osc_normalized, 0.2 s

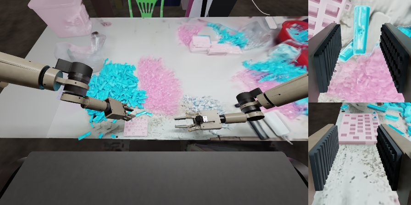R 294 -111 126, -1 95 -31, 100 1 0, 30. L 361 129 74, 16 -38 -91, 92 38 0, 30. Base. Head 0 66. Camera 172 2 640, 41 1 -91, 0 -100 -1

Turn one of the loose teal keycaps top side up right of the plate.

[0.000, 0.000, 0.000, 0.000, 0.000, 0.000, 0.21, 0.017, -0.037, -0.043, 0.009, 0.011, 0.003, 0.21, 0.000, 0.000, 0.000, 0.000, 0.000]
